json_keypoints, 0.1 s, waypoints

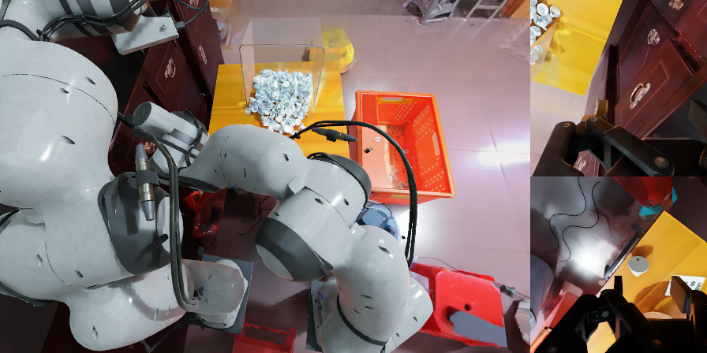R 410 313 83, 16 -20 -97, 77 64 -1, 57. L 593 427 396, 29 17 -94, -50 87 0, 89. Camera 67 0 845, 36 12 -92, 16 -98 -7
{"right": {"points": [391.0, 336.9, 198.8, 380.3, 288.0, 83.1, 439.7, 337.7, 82.5]}, "left": {"points": [558.1, 406.1, 508.9, 565.9, 474.1, 396.4, 620.4, 380.0, 395.9]}}

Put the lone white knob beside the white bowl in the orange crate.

{"right": {"points": [393.4, 332.2, 178.7, 383.1, 283.6, 62.8, 442.8, 333.7, 62.6]}, "left": {"points": [558.2, 407.0, 509.1, 566.3, 474.3, 396.2, 619.7, 379.7, 395.9]}}
